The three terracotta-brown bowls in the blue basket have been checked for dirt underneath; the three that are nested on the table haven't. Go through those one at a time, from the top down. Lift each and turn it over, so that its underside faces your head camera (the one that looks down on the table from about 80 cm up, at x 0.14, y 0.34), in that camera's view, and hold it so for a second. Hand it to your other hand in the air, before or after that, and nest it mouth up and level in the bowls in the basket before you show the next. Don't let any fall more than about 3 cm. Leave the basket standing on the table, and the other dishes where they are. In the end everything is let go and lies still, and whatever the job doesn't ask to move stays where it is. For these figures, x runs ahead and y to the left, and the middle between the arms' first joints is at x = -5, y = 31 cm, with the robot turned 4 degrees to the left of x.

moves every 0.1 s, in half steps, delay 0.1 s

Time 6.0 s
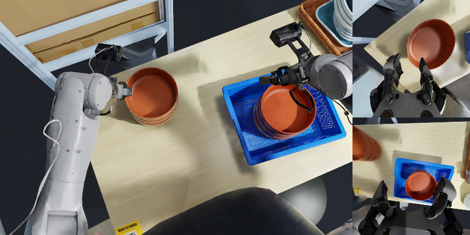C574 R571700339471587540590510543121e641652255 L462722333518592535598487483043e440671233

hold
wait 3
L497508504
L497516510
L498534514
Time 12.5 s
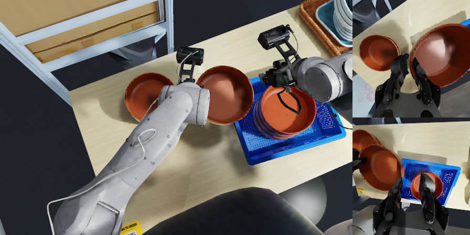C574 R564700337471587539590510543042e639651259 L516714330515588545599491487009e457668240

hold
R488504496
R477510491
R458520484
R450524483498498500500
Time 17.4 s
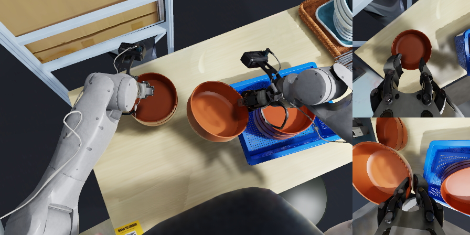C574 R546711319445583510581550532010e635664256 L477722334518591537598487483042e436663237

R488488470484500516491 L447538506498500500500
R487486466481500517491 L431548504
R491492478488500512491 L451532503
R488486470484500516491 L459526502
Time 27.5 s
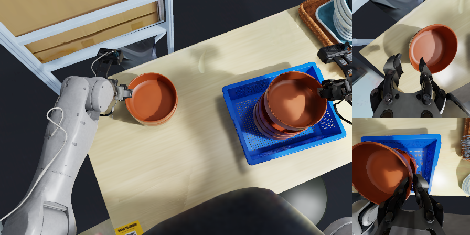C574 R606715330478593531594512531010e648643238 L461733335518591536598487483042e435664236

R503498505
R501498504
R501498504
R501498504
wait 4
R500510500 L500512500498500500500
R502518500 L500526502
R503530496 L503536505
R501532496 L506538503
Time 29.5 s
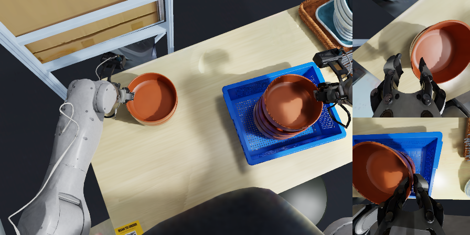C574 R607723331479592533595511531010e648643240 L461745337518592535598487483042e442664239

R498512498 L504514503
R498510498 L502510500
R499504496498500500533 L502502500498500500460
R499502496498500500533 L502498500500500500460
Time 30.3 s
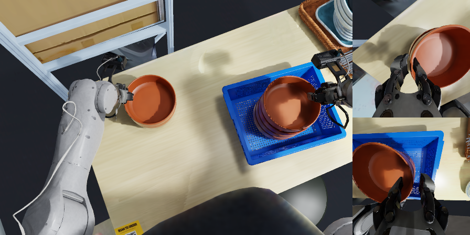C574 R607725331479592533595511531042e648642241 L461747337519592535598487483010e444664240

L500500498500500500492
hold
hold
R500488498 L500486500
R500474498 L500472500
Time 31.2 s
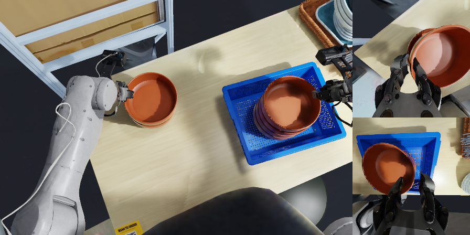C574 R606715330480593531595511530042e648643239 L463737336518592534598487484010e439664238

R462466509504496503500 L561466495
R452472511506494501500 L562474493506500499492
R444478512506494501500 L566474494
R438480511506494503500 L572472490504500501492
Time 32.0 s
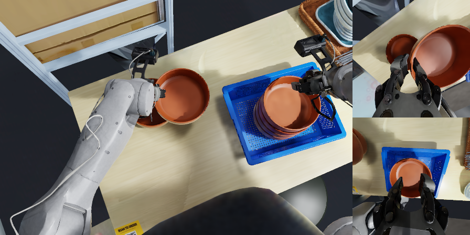C574 R587706333476590536593511536042e647640247 L488725333516590540598489486010e442667237

R436482509506494503500 L574468493506500499492
R438482509504492501500 L574470493506500501492
R442482508504492501500 L568472492
R452484509506494501500 L562474493504500501492
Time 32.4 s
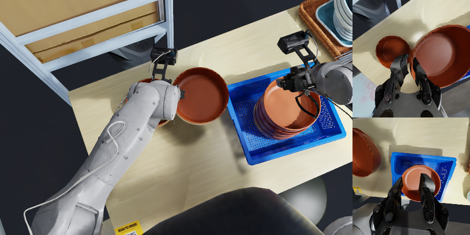C574 R576704335473589537591511539042e645638253 L501720332515589542599490487010e447668239

R461488506504496501500 L549476497
R467490503502496500500 L541482496504502499492
R471490504 L533484499
R481492503 L520488499
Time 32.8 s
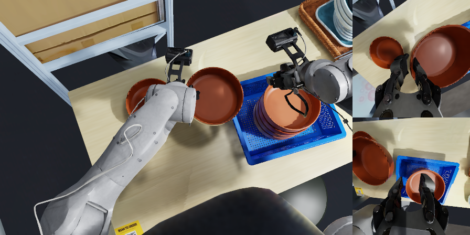C574 R569702336472588538590510541042e643635258 L510717330515589544599490487010e452667240

R485494504502498500500 L518490499502500500492
R486494502 L516490500
R486494502502498502500 L520490501
R488494502 L514490500
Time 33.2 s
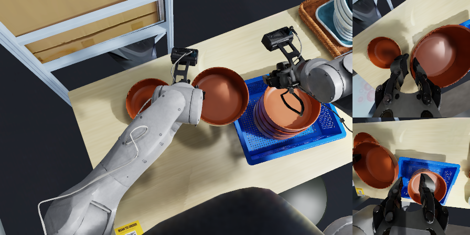C574 R566701336472588538590510542042e642634260 L513716330515588545599490487010e453667241

R490496502 L512492500502500500492
R490496502502498500500 L514490500
R490496502 L516490500e499488508
R492496501 L510492501e497488508
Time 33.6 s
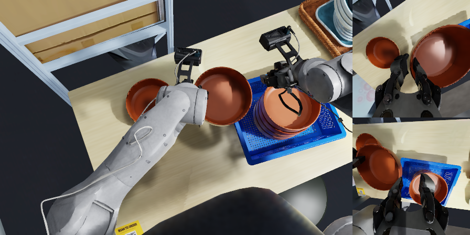C574 R565701336471588539590511543042e642634261 L515715330515588545599490487010e454666241

R494496501 L501494504
R496498501 L499496504
R498498502 L500496502
hold
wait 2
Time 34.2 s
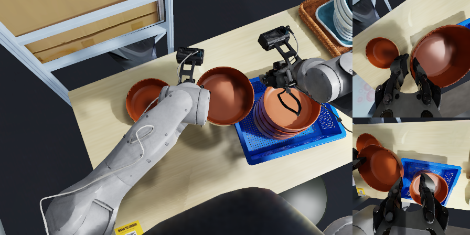C574 R564700336471588539590511543042e641633262 L516714330515588545599490487010e454665242

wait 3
R486502496
R475506490
R458518482498498498500
R453526479
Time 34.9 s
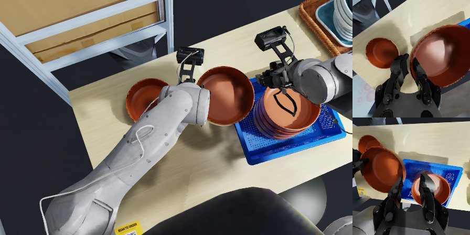C574 R561701336471587540590511543042e640632263 L516714330515588545599490487010e454665242

R464522483
R481528491
R488532498
R492534499
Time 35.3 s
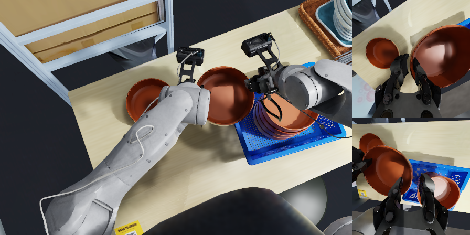C574 R554705334471587539589510543042e637630269 L516714330515588545599490487010e454665242

R494530501
R496524499
R498520500
R498516500
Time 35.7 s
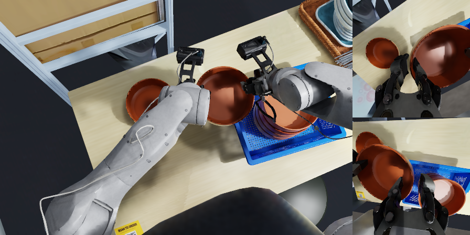C574 R553710335471587539589510543042e635630271 L516714330515588545599490487010e454665242

R498516500
R498516500
R500518500
R500512498
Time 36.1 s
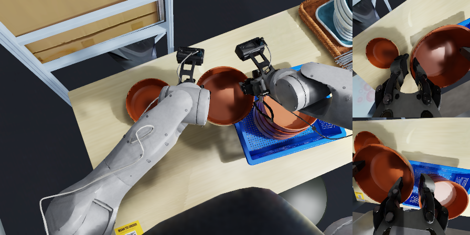C574 R552712335471587539589510543042e634630273 L516714330515588545599490487010e454665242

R501508496498500498460
R500502498498500498460
R500502498498500498471
R498502498500500500490
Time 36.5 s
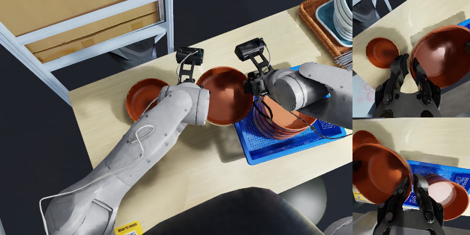C574 R553713336472588539590509543011e634630273 L516714330515588545599490487010e454665242

R498500498500500500491
R498500498500500500491
hold
hold
L502500500502500500534
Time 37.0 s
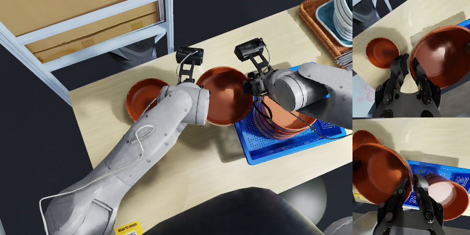C574 R553713335473588539590509543011e634630274 L516714330515588545599490487010e454665242

L502500500502500500534
L500492498500500500527
L496488497500498502509
L486460498
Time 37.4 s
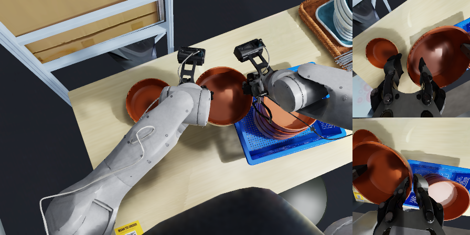C574 R552713335472588538590509543010e634630274 L517713330515588546599490487041e454665243

L478438497
L480450501
R499500496497500504491 L459472504
R498500490493500505491 L433488500
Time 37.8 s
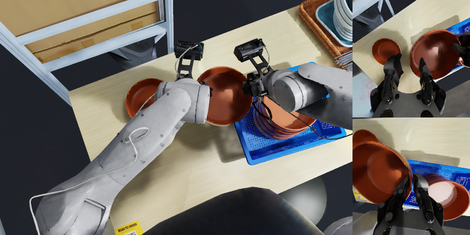C574 R552713335472588538590510543010e634630273 L514704329515587546599490486042e450661244

R499500490493500507491 L424488505e443484490
R494498483488502512491 L434510506498500500500e453490489
R492498473484502516491 L434530510498502502500
R492498473484502516491 L436542507496500501500
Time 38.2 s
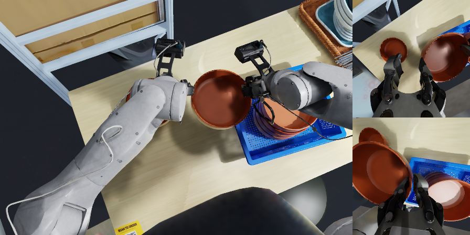C574 R551713331466589531588519543010e635631272 L502704329516588545598490486042e441660242

R492496473484502516491 L440546507494500499500
R490494470481502517491 L442552508
R491494468481502519491 L438558507494500499500
R499496482490502511491 L461538502
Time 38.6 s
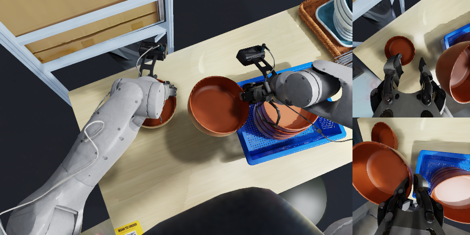C574 R548712325455587520585535539010e637632269 L492713331517589543598489485042e438662239

R497496481488502510491 L461536504496498501500
R490492470484502516491 L454544507496502499500
R489490468481502519491 L440560507494500499500
R497494481488502512491 L457538504
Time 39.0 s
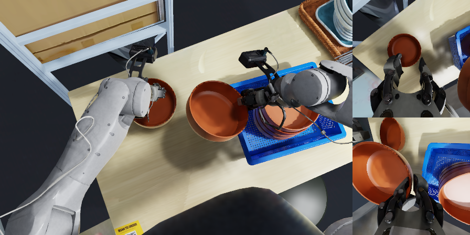C574 R546711319447584512581547534010e639633267 L484721332518590540598488483042e436664237

R497492481488502510491 L461536502496500501500
R490488472484502516491 L454544507
R489486468481502519491 L440558507494500501500
R491484468481502519491 L439558503
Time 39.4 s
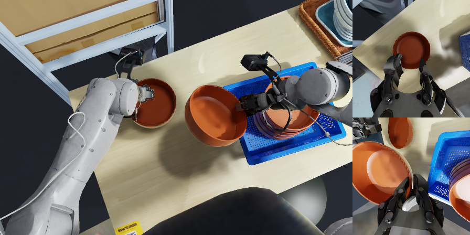C574 R544709314438579503576559528010e640633264 L476729333518591537598488483042e436664236

R491484466479502517491 L439554505
R491484466479502517491 L439552503
R487478462476502523491 L445546502
R486472456472502526491 L453540501
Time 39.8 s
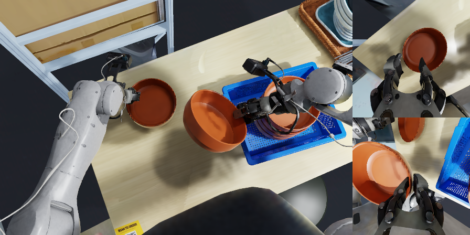C574 R541704307428569493567572519010e641634262 L465739335518592536598488483042e437665236

R489468452470502526491 L474524500
R489466454472502528491 L488510498
R488462456472502528491
R490460456470502526491
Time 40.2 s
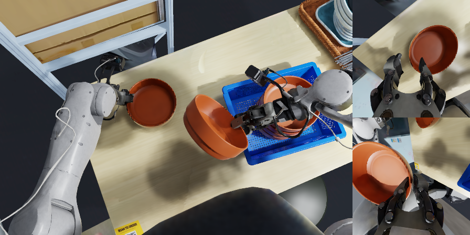C574 R537697298416551481551586502010e643636259 L460743335518592536598487484042e437665236

R490456458470502528491
R490454456470502528491
R494454459470502528491
R496450461472500528491
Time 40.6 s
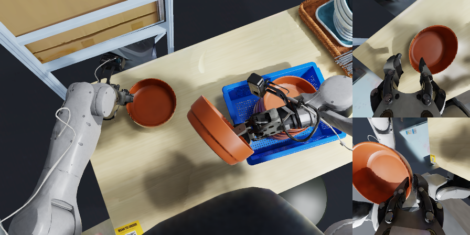C574 R535687290408528474533593483010e644636256 L461743335518592536598487483042e437665236

R497450463470500528491
R497448465470502528491
R501448468470502526491
R503444468470500528491
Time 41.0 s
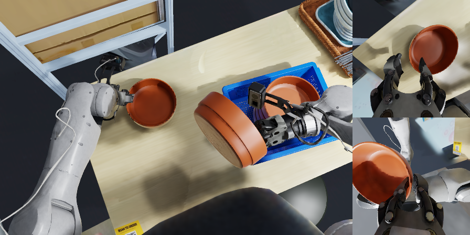C574 R534676283404503471514592463010e645637254 L460743335518592536598488483042e437665236

R504442470472500528491
R506444473472502528491e508516475
R507442477470502528491e506518473
R509436481471502530491
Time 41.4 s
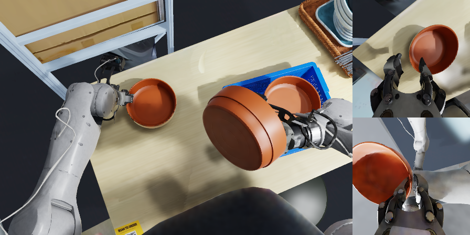C574 R535664277406479473497583445010e646638250 L460743335518592536598488483042e437665236

R511440483474500528491
R512450486476500525491
R510464489481500517491
R509472491484502514491
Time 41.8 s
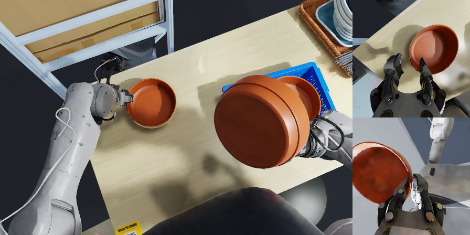C574 R537653275412458479483570431010e646640247 L460743335518592536598488483042e437665236

R509474493486502512491
R509476493488500510491
R507480495490500511491
R505484497491500509491
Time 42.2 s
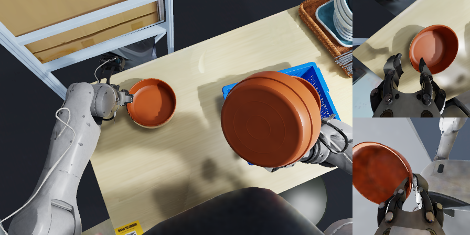C574 R538648274415449483477563426010e647641245 L460743335518592536598488483042e437665236

R503490496493500505491e502510486
R505490495493500505491e502512484
R505486497495502507491
R505484497493500507491
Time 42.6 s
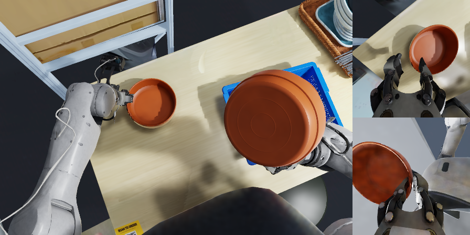C574 R539646273417445486475558423010e647642243 L460743335518592536598488483042e437665236

R504490499495500505491
R502494498
hold
hold
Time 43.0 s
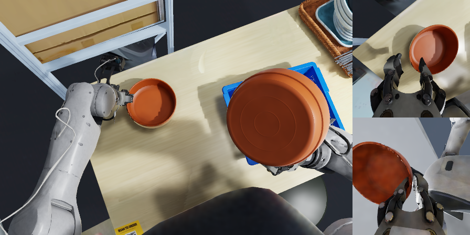C574 R539645273419443488473555421010e647642243 L460743335518592536598488483042e437665236

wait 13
R505512505505500493491
R509524507512500488491
R516544516519500479491
R521556519524498471491
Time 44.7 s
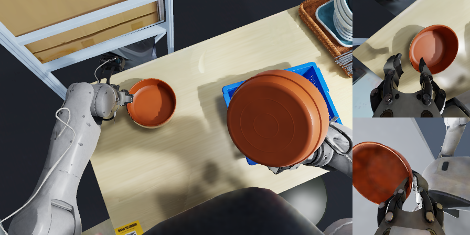C574 R540648273416449484477561424010e648642241 L460743335518592536598488483042e437665236

R527560524527500470491
R528560526529500470491
R532560527527500470491
R534558529527500470491e499506490
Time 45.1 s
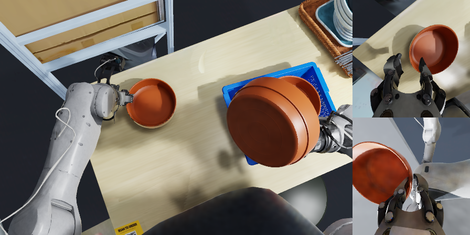C574 R545660277407472475493578437010e648642239 L460743335518592536598488483042e437665236

R536556532527500470491
R535552536528500472491
R537552536528500472491
R539552536527500470491
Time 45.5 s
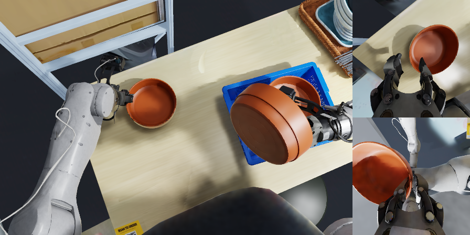C574 R552672283404497471511588453010e648643238 L460743335518592536598488483042e437665236

R541550538527498470491
R541548538527498470491
R543546541527498470491
R544544541527500470491
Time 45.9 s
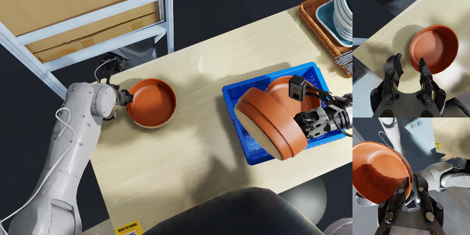C574 R560683290407524472532590471010e648642239 L460743335518592536598488483042e437665236

R546542543529500470491
R546540543529498470491
R548536544527498470491
R548534545527500470491
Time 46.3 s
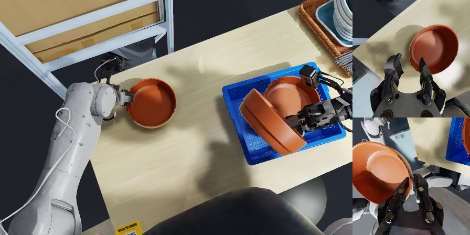C574 R570692298415548478551585489010e648642240 L460743335518592536598488483042e437665236

R550532548527500470491
R550530546527498470491
R550528546527498470491
R550524546526498472491
